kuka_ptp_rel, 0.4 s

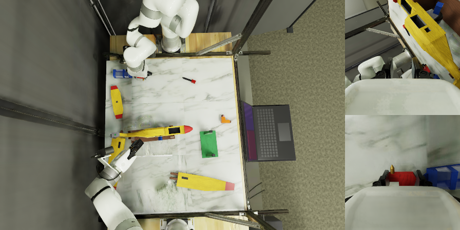R joints -40 -15 -13 1 28 147, 185 -322 38, 0 -1 -100, 99 -17 0, 53. L joints 49 2 -48 -76 73 64, 173 78 228, -58 -72 -39, 51 5 -86, 33. Camera 16 134 1284, -1 -17 -98, -100 3 0

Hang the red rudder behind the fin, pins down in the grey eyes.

R: GRIP(12.5)
L: PTP_REL {A1 -4.70, A2 -9.66, A3 -0.17, A4 7.72, A5 -8.75, A6 -4.66}
L: GRIP(31.6)
